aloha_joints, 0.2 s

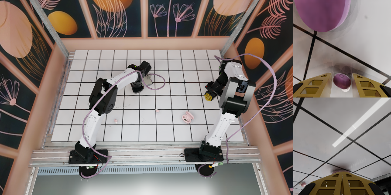R joints -18 117 91 -84 -12 30, 302 -365 83, -26 30 -92, -77 -64 1, 0. L joints -35 136 109 -55 -13 34, 424 60 21, 24 11 -96, -89 -36 -27, 20. Camera -164 1 953, 48 -1 -88, -2 -100 0
[-0.611, 2.366, 1.907, -0.968, -0.227, 0.598, 0.22, -0.320, 2.040, 1.596, -1.467, -0.215, 0.523, 0.00]

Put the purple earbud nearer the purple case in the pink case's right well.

[-0.631, 2.249, 1.812, -0.930, -0.140, 0.612, 0.17, -0.320, 2.040, 1.596, -1.467, -0.215, 0.523, 0.00]
